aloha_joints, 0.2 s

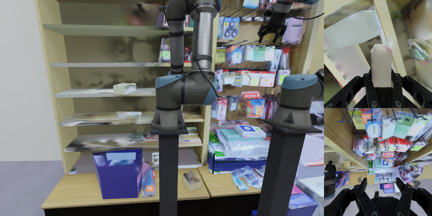R joints -73 -54 -112 -77 84 14, 371 -352 1025, 48 1 -88, 0 -100 0, 88. L joints -102 -110 -137 -108 -113 -67, 533 142 732, 98 17 5, -2 37 -93, 54. Camera -716 333 887, 97 -2 -25, -2 -100 0
[-1.785, -1.924, -2.391, -1.891, -1.974, -1.166, 0.62, -1.282, -0.939, -1.958, -1.349, 1.463, 0.249, 1.00]

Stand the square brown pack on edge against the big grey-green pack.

[-1.804, -1.914, -2.384, -1.888, -1.979, -1.000, 0.17, -1.282, -0.939, -1.958, -1.349, 1.463, 0.249, 1.00]
